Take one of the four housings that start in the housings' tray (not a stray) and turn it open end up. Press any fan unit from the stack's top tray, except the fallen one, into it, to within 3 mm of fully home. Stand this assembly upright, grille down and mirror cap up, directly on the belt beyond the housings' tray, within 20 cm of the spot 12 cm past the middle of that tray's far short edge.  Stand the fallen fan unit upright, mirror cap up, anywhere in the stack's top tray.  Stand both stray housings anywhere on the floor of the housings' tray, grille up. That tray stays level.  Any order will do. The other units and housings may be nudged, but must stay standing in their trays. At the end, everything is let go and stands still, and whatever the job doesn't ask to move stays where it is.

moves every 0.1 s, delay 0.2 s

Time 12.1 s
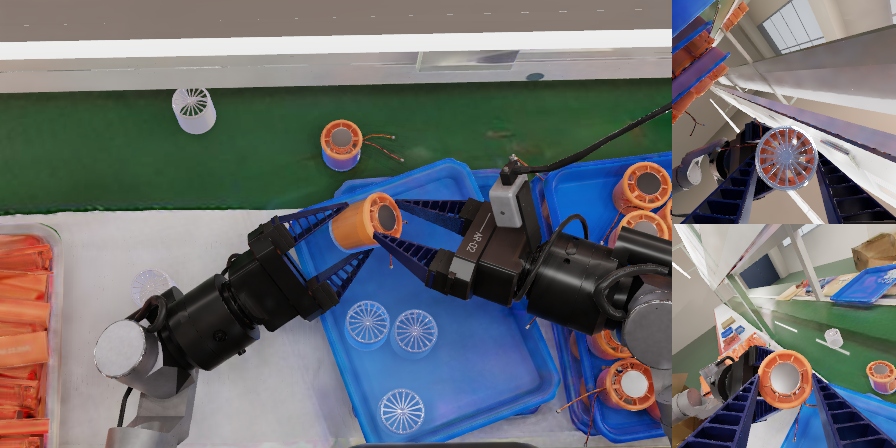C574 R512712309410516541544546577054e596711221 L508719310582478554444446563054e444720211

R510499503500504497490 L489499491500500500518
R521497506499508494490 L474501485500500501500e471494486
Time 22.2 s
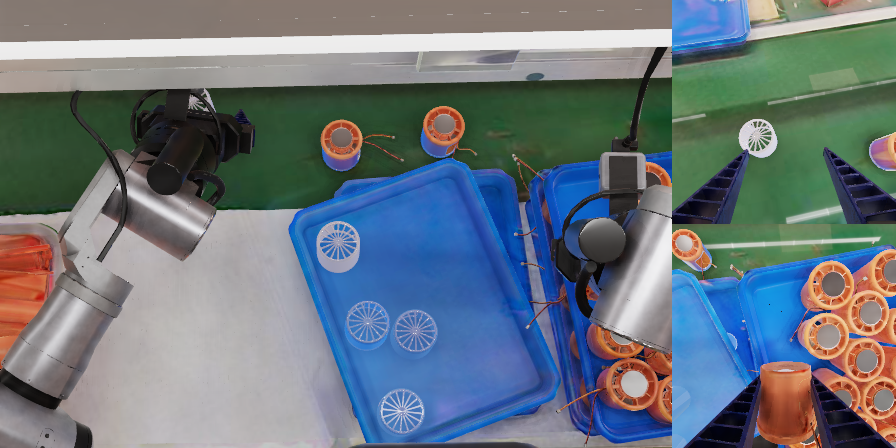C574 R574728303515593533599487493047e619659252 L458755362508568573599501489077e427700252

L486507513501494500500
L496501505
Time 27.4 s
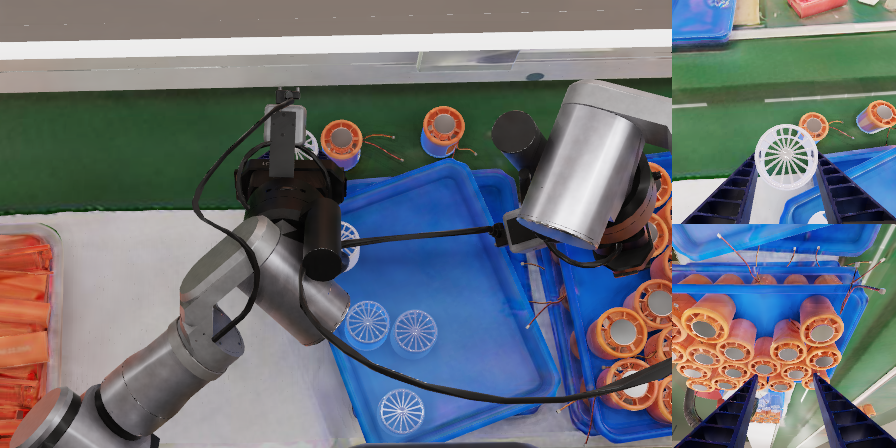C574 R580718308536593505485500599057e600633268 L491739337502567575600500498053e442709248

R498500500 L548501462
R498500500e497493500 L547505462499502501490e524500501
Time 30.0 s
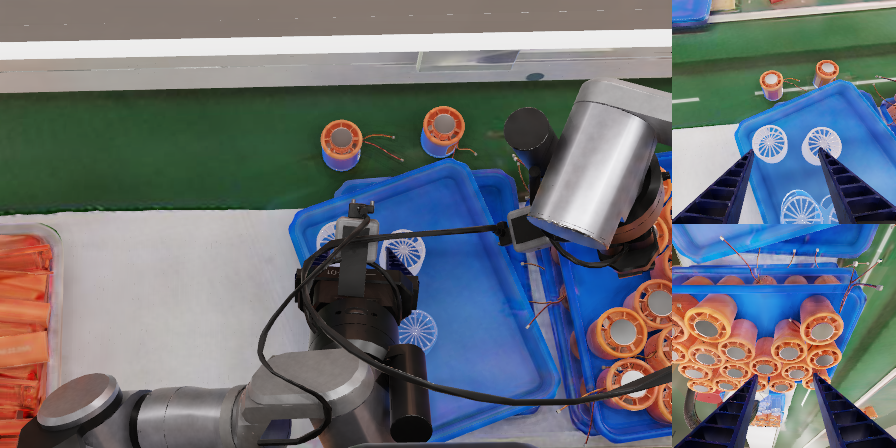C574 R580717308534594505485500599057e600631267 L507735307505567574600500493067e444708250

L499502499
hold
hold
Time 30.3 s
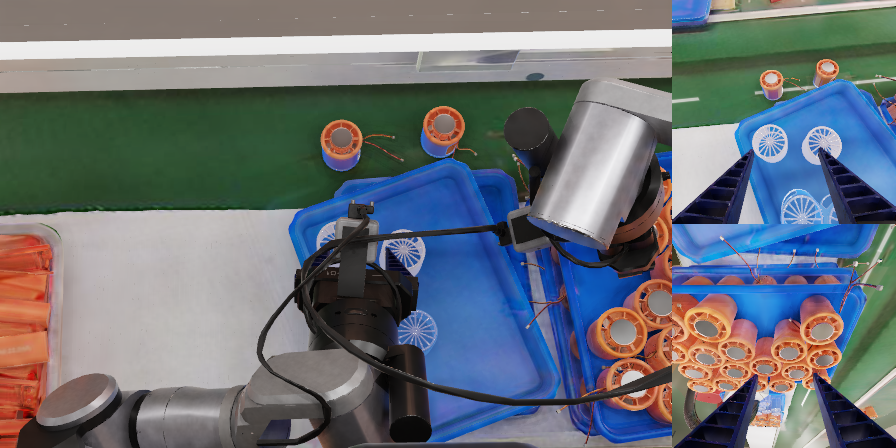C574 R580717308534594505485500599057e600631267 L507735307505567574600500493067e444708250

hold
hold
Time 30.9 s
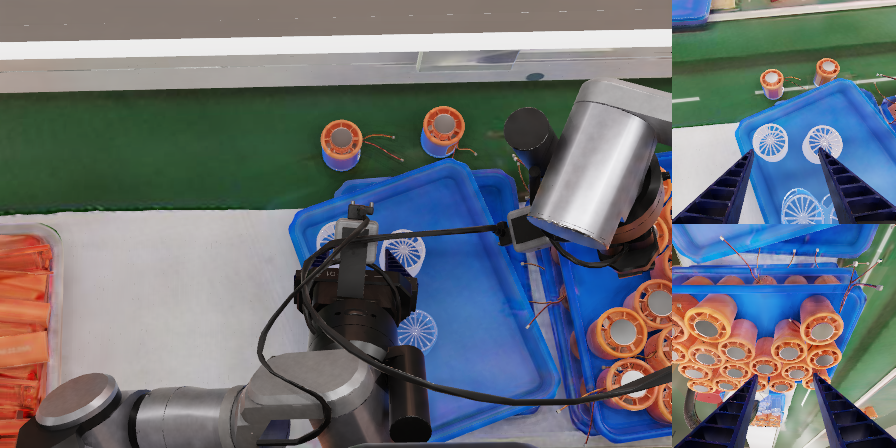C574 R580717308534594505485500599057e600631267 L507735307505567574600500493067e444708250

hold
hold
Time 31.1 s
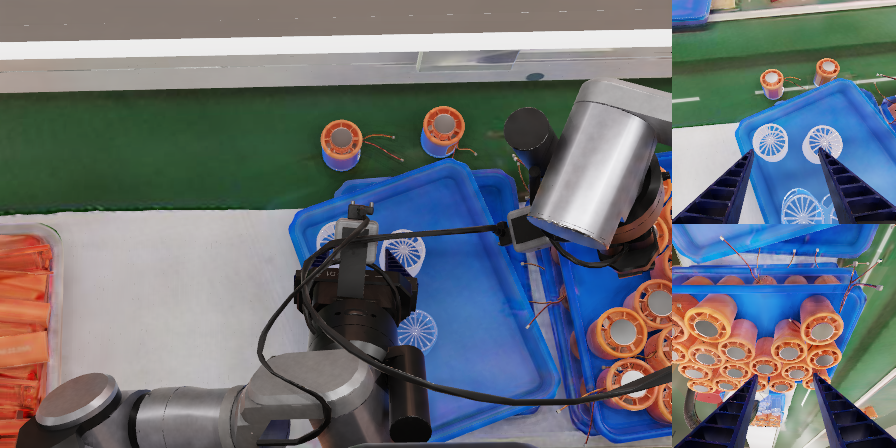C574 R580717308534594505485500599057e600631267 L507735307505567574600500493067e444708250

hold
hold
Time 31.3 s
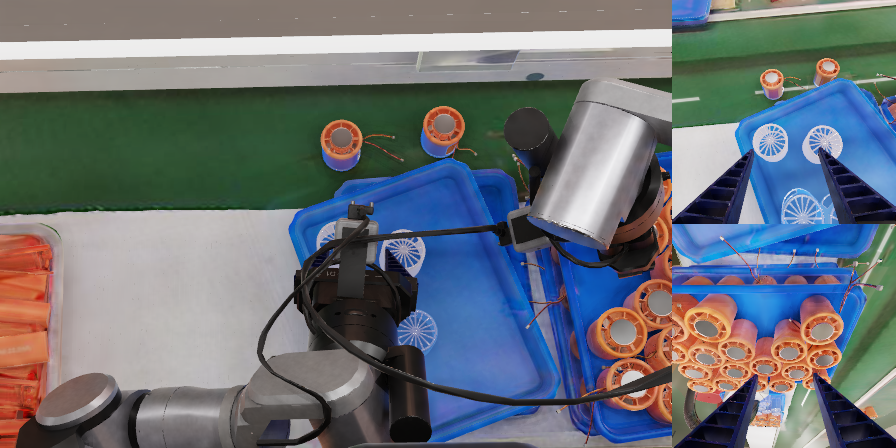C574 R580717308534594505485500599057e600631267 L507735307505567574600500493067e444708250

hold
hold
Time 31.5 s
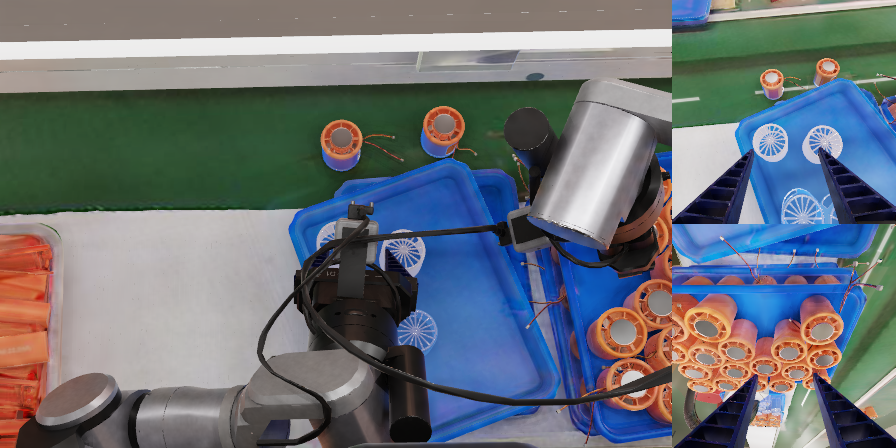C574 R580717308534594505485500599057e600631267 L507735307505567574600500493067e444708250

done
